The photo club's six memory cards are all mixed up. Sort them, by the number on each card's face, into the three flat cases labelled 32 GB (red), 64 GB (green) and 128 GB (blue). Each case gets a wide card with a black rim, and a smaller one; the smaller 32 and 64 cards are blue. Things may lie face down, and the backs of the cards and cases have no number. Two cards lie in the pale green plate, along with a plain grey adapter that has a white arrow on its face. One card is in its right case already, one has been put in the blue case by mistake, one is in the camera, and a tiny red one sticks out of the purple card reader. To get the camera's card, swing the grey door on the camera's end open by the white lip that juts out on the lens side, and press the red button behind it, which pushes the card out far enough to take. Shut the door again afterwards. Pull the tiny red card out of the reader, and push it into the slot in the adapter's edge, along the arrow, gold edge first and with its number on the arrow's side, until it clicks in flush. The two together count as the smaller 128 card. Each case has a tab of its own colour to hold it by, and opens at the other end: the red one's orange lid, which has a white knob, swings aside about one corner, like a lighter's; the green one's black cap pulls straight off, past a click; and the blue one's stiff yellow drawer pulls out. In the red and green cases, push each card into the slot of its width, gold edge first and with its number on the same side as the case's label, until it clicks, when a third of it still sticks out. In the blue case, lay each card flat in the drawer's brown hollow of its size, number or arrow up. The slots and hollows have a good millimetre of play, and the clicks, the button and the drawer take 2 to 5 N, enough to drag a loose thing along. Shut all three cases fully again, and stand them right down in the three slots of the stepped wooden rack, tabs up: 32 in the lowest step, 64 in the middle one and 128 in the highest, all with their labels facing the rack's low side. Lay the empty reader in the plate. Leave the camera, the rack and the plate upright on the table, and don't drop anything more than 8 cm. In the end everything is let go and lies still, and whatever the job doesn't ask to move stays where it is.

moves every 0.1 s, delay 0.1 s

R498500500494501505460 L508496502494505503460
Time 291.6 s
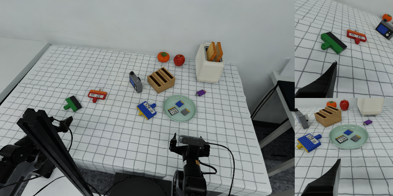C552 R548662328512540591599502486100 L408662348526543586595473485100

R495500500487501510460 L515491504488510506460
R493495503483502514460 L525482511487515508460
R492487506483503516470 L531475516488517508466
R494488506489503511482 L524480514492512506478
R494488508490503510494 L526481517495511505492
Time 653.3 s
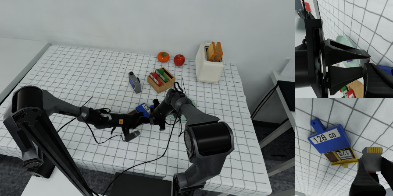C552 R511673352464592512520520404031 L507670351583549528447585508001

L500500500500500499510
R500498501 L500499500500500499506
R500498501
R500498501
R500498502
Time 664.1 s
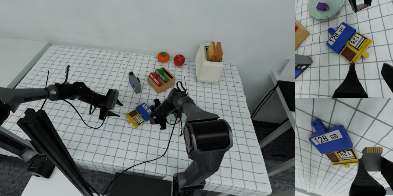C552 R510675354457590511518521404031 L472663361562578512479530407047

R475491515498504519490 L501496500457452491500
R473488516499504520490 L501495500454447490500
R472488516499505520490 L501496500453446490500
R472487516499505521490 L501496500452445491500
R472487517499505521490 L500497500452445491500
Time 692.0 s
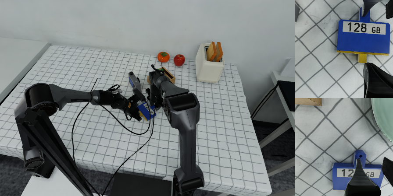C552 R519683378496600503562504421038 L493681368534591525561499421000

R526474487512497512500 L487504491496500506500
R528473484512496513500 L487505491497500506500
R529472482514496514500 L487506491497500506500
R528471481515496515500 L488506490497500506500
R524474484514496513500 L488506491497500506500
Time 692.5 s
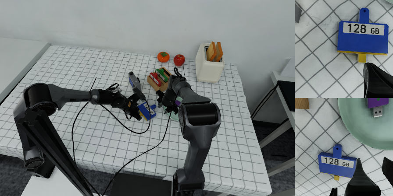C552 R528676369479597512562523425038 L492681368533591525561499421000

R514473487515495514500 L499505500497500505538
R506473488517495516500 L511503510498500504538
R499472488518494519500 L522501518499501503528
R495471488518494520500 L526502520498501502508
R492471488518494520500 L526502521
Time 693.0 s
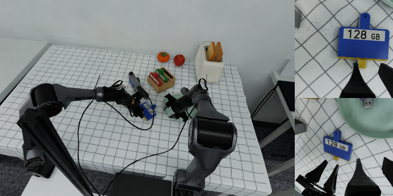C552 R530669362455585526558550435038 L498680372530592524561501420038

R491470487518493520500 L526503521498500502500
R495477492514495513500 L517504513
R496478494513496511500 L515504511
R497480495512497509500 L515504511
R497481494511497510500 L516504512
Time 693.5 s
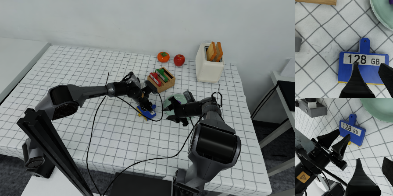C552 R526663356436569534548570447038 L507679379529593523561501421038

R499484497509498506500 L510504507
R500486500507499504500 L507505505498500502500
R502488501506499502500 L507504505
R502489502505500501500 L507504505
R503490502505500501500 L507504505
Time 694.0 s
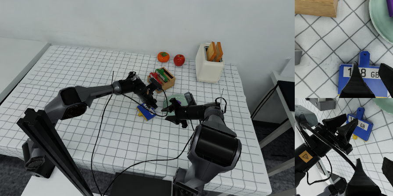C552 R525661355431563536544576452038 L511679383529593523561501421038

R503490502505500500500 L506505504
R503490502505500500500 L506505504
R503491502504500500500 L504505502
R502492502503500500500 L503505501
R501495502 L503504501
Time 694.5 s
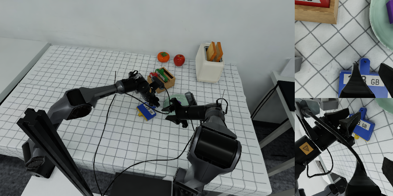C552 R525659355431562538544577454038 L513679385528593523561501421038

R501496502 L502504500
R501497502 L501505500
R501498502 L500505499
L500505499
L500505498
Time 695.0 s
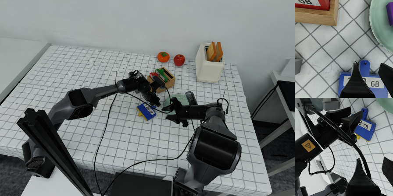C552 R525658355431561538544578455038 L514679385528593523561501421038

L500505498
L499504499
L500503499
hold
hold
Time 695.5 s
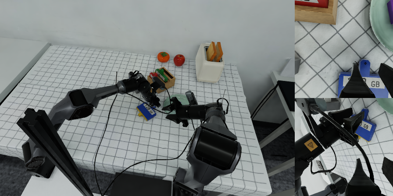C552 R525658355431561538544578455038 L514680385528594522561500421038

hold
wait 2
L501504499499502500500
L503509499
L503513499499503501500
L503513500
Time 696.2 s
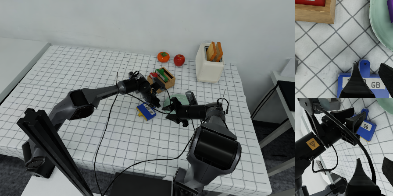C552 R525658355431561538544578455038 L514683385527594520559500420038

L502511500
L502507500
L503506501
L503508501
L502511501
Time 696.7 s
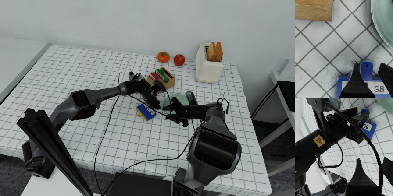C552 R525658355431561538544578455038 L515685385527594519559500419038

L502510501
L502507501
L502504500
L502503500
L502502500
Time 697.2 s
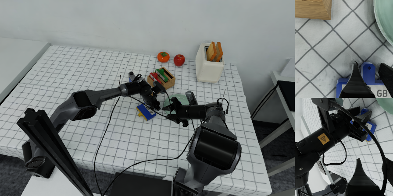C552 R525658355431561538544578455038 L515688385527594519559500419038

L501502501
L501502500
L501501500500501499462
L500500500500501499462
L500500500500500500477
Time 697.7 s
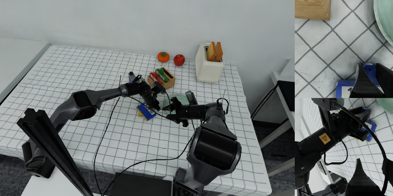C552 R525658355431561538544578455038 L515688385528594519558500418020

L500500500500500500481
L500499500500500500481
L500500501500500500481
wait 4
L499490500
L498480499
L496475497497499498490
L494472495494498495490
L492474493489497490490
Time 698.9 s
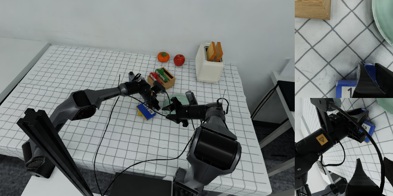C552 R525658355431561538544578455038 L514684384530594515559494420020

L490479491485497488490
R494500502 L489485490482497486490
R487500503 L491486491482496484490
R482501505 L492485490482496483490
R481501506 L493484490482496483490
